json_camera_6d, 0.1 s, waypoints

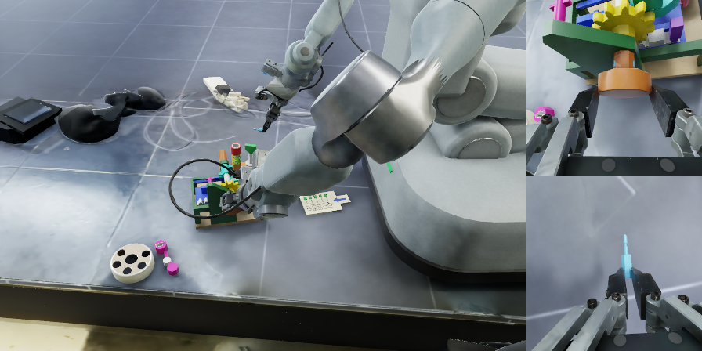R 5 -157 1416, -35 63 69, 23 -65 72, 9. L -80 81 1077, -35 20 92, 94 12 33, 48. Camera 873, 0 -76 -65
{"right": {"position": [0.005, -0.157, 1.416], "rotation": [-0.906, -0.414, -0.086, 0.230, -0.654, 0.721], "gripper": 0.009}, "left": {"position": [-0.080, 0.081, 1.077], "rotation": [0.044, -0.971, 0.233, 0.937, 0.121, 0.327], "gripper": 0.048}}

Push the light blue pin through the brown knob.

{"right": {"position": [0.002, -0.188, 1.340], "rotation": [-0.904, -0.417, -0.090, 0.221, -0.637, 0.738], "gripper": 0.000}, "left": {"position": [-0.079, 0.081, 1.077], "rotation": [0.045, -0.972, 0.231, 0.937, 0.121, 0.327], "gripper": 0.003}}
